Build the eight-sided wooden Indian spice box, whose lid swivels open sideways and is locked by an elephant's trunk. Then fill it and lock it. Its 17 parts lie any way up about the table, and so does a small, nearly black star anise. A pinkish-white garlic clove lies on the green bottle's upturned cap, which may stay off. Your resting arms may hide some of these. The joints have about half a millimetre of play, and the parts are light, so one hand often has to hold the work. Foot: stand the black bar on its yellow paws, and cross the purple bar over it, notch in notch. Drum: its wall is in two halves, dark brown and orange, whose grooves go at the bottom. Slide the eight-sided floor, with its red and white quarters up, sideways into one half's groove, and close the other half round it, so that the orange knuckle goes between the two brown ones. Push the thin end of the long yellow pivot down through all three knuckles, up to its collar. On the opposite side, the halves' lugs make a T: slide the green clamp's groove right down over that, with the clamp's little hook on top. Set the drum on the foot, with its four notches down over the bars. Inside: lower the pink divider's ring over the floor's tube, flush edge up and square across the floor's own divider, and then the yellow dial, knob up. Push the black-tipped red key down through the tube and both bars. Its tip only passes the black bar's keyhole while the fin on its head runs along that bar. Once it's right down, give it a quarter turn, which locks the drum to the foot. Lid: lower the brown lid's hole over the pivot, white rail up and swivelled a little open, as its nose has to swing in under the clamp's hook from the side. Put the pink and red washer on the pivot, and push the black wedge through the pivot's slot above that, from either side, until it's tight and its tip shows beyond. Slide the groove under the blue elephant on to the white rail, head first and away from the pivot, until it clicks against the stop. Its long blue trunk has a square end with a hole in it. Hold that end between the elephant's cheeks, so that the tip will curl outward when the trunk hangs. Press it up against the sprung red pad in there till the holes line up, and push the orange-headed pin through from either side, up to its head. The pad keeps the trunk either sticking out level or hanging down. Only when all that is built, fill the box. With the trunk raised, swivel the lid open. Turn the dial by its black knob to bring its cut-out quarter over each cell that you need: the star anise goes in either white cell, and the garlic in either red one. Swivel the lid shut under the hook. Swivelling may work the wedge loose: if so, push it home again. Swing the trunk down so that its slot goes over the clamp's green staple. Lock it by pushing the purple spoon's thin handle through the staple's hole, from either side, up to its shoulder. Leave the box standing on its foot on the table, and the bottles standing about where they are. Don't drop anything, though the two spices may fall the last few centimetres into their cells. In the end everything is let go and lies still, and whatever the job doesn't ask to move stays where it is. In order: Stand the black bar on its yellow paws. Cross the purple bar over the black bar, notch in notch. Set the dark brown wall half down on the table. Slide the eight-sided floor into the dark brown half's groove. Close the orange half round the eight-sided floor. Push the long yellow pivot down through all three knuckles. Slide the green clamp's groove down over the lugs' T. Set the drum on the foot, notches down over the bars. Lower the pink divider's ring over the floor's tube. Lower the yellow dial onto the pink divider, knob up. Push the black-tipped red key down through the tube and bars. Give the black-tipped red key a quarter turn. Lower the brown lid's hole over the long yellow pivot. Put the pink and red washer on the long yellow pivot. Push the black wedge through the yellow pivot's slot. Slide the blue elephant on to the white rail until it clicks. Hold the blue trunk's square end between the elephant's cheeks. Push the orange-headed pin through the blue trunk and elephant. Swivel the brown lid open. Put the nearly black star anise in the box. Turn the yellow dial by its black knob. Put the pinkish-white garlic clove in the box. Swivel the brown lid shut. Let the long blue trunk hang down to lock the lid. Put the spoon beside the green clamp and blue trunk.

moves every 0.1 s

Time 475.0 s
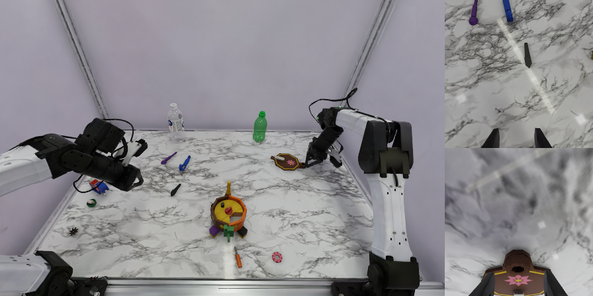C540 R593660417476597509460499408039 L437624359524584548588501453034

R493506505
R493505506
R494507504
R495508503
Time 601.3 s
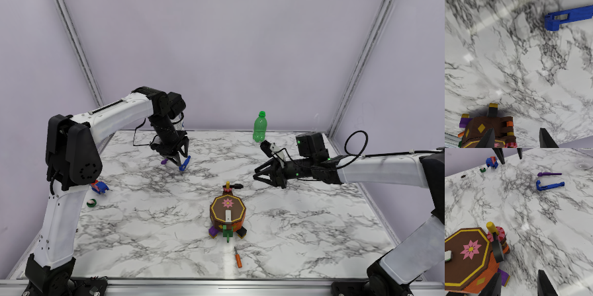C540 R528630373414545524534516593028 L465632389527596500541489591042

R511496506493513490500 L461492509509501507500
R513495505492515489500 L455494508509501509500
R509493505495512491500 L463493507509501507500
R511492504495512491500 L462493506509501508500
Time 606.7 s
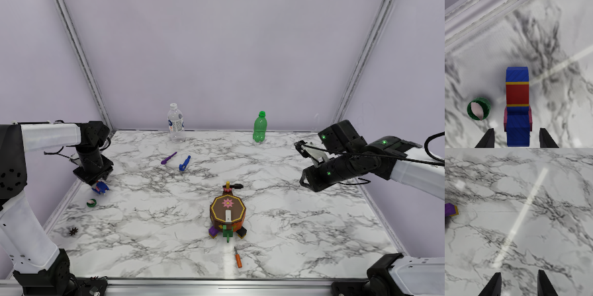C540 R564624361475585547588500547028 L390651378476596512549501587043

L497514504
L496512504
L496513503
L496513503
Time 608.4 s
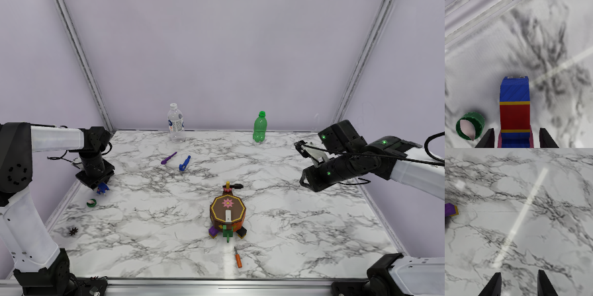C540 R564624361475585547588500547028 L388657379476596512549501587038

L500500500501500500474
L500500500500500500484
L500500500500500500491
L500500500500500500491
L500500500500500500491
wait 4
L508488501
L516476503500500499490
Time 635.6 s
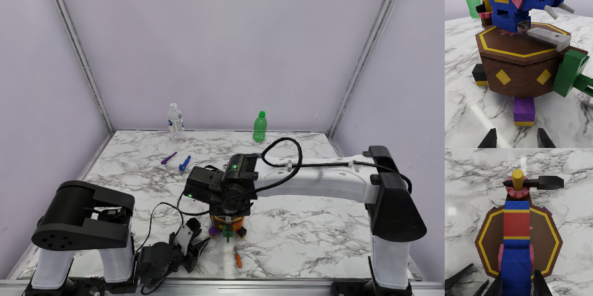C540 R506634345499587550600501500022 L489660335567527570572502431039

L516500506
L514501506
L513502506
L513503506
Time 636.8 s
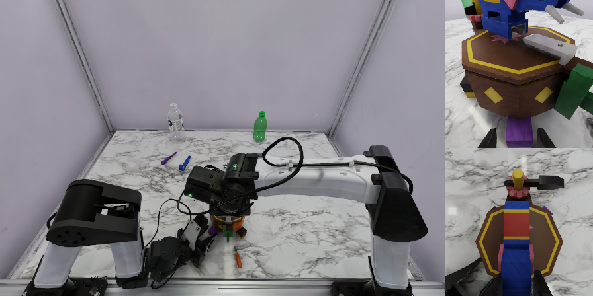C540 R506633345499587550600501500022 L494661338567526569571501430039

L503501500
hold
hold
hold
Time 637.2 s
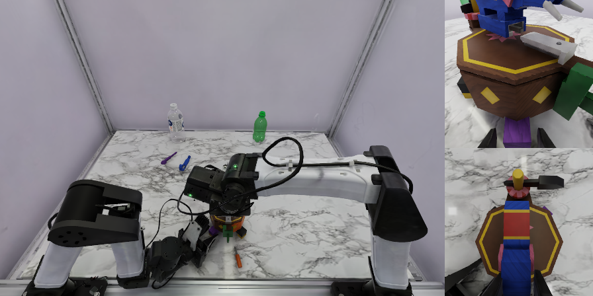C540 R506633345499587550600501500022 L494661338568526569571501430039

hold
hold
L500499500500500499474
L500499500500500499474
L500499500500500499484
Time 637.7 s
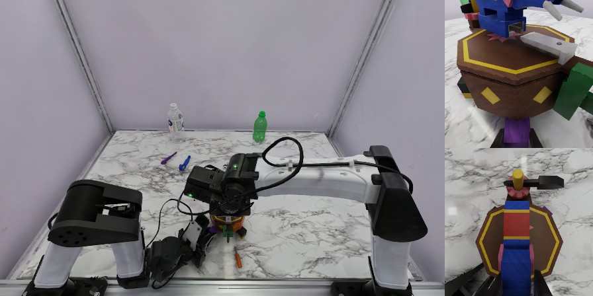C540 R506633345499587550600501500022 L494661338568526569571501430022

L500499500500500499491
L501499500500500499491
L500499500500500499491
hold
hold
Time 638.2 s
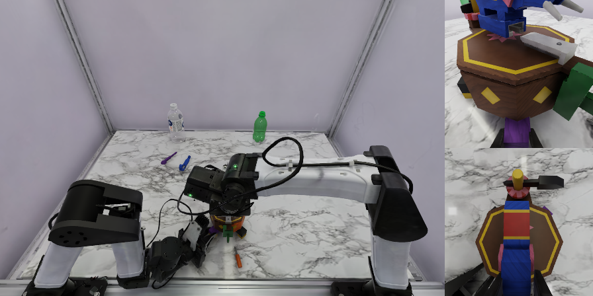C540 R506633345499587550600501500022 L494661338568526569571501430022

hold
hold
L500499500
L501499499
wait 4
R500501499
R500501497500500499490
R500502497
R500502496
R500502497
R501503498500500499490
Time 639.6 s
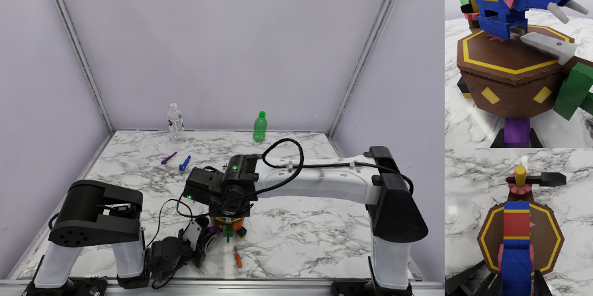C540 R506633344498587550600501501022 L494661338568526569571501430022

R501503499
R501502499
hold
hold
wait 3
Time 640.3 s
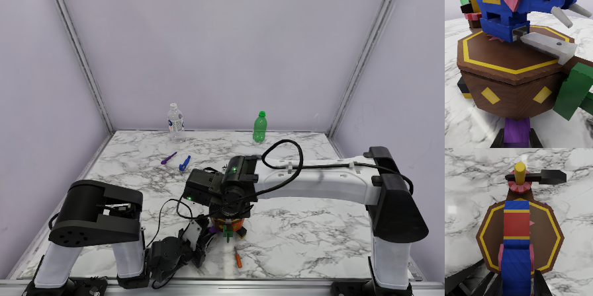C540 R506634343499587550600501501022 L494661338568526569571501430022

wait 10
R500501500
hold
hold
R501501499
hold
R501501498
R501501499
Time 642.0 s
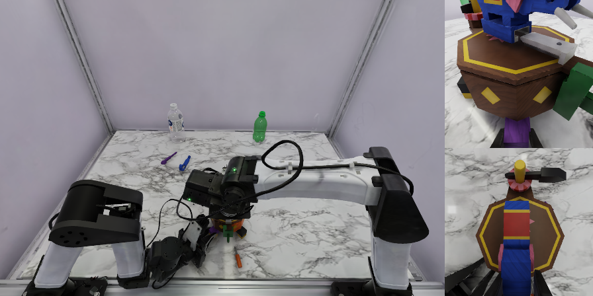C540 R506634343499587550600501501022 L494661338568526569571501430022

R502501500
R502501500
R502501500
hold
hold
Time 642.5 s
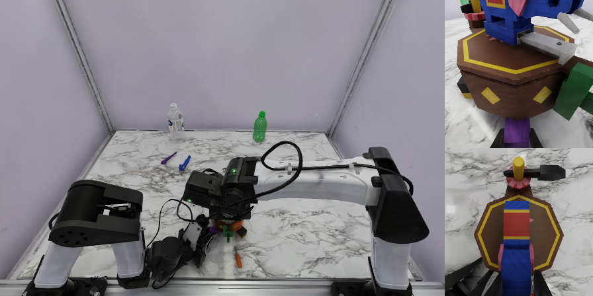C540 R506634342499587549600500501022 L494661338568526569571501430022

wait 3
R500499499
R500499496
R500499494
R500499493
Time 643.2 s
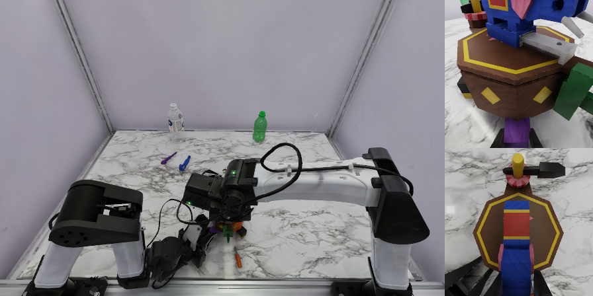C540 R506635341500587550600500501022 L494661338568526569571501430022

R500498493
R500498492
R500498493
R501498495
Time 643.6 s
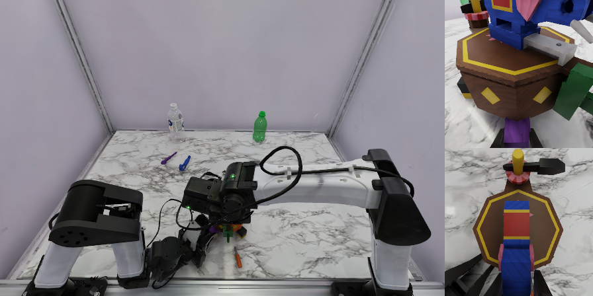C540 R506635340500586551600500501022 L494661338568526569571501430022

R501498496
R501498497
R500498497
R500498497
R501498497
R500498497
R500498498
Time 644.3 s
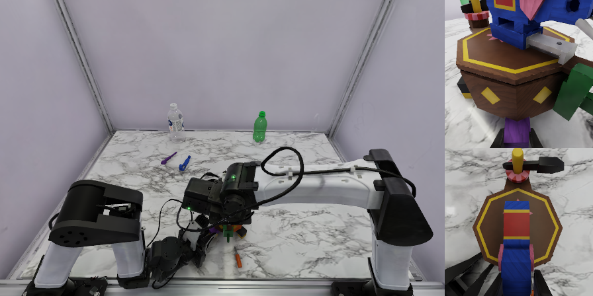C540 R506635340500586551600500501022 L494661338568526569571501430022

R500499498
hold
hold
hold
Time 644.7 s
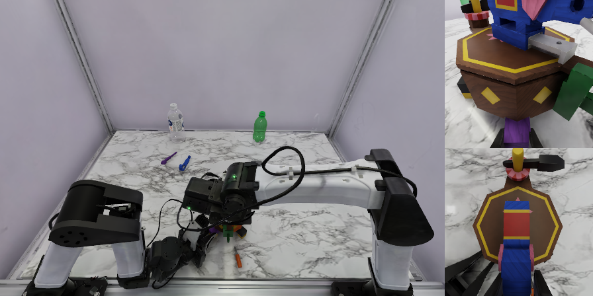C540 R506635339499587550600500501022 L494661338568526569571501430022

hold
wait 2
R499499497
R499499493
R499499490
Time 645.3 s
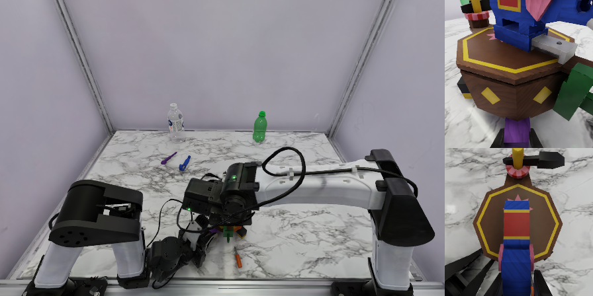C540 R506635338499587550600500501022 L494661338568526569571501430022

R500499488
R500499489
R500499490500501501490
R500500493
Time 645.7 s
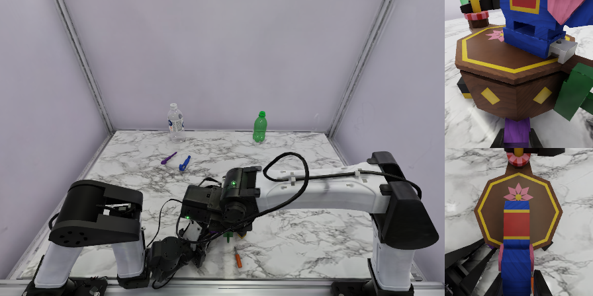C540 R506634334499587549600500501022 L494661338568526569571501430022

R500500495
R500500494
R500500493
R500500491
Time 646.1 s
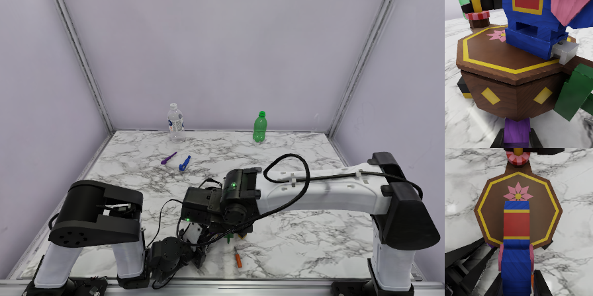C540 R507634334500587549600501500022 L495661337568526568571501429022

R499500490
R499500490 L499500502
R498500492 L498500503
R498500493 L498500503
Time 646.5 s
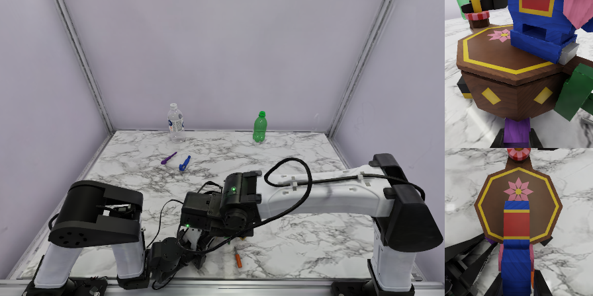C540 R507634331500587549600500500022 L495661337569526568570501429022

R498500497 L498500503
R498500498 L498500503
R498500498 L498500503
R498500498 L498500503
R498500498 L498500502
R498500498 L498500502
R498500498 L498500502
R498500498 L498500502
R498500499 L498500502
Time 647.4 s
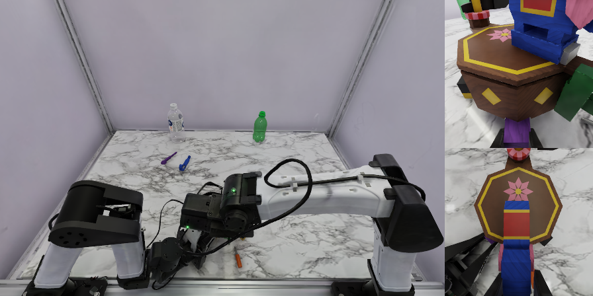C540 R507634331500587550600500500022 L495661337569526568570501429022

L498500502
L498500502
L498500502
R499500499499500500524 L499500502501499500524
R500500499499500500524 L498500502501499500524
R500500500499500500519 L499501501500500501519
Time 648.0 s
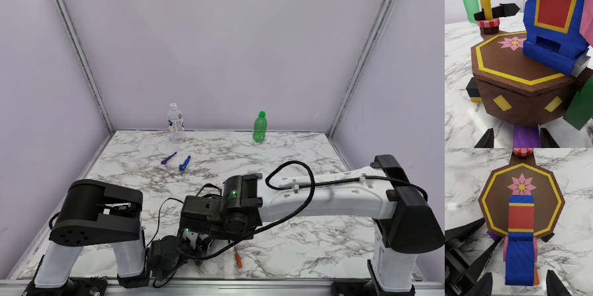C540 R506634329498587549600501502044 L494659339567523571573500431044

R501500504 L501505495499502503500
R501502506 L502507492499504503500
R501502506 L502507493499503503500
R501501506 L502507493499503503500
R500501504 L501507493499503503500
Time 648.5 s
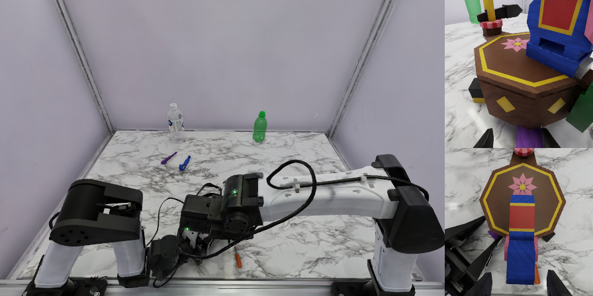C540 R506634330498587549600502501044 L494660340567523571573500432045

R499500501501500500500 L500505495499502502500
L499504496
R498500499 L499503496
L499502497
